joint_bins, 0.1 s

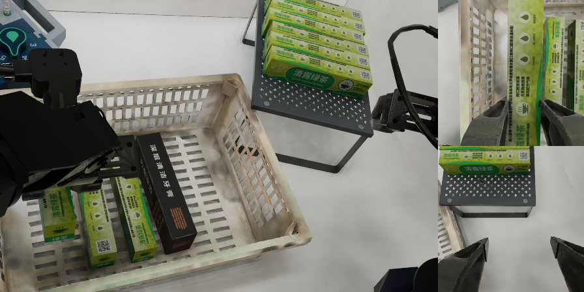R joints 38 -45 53 -34 63 65, 221 -246 267, 59 -16 -79, -26 -97 0, 69. L joints -43 -30 57 23 55 -64, 190 205 181, 33 11 -94, 15 -99 -6, 26. Camera -118 201 713, 54 -31 -78, -18 -95 26

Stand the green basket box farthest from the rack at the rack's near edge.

128 128 128 128 128 128 255 128 128 128 128 128 128 1
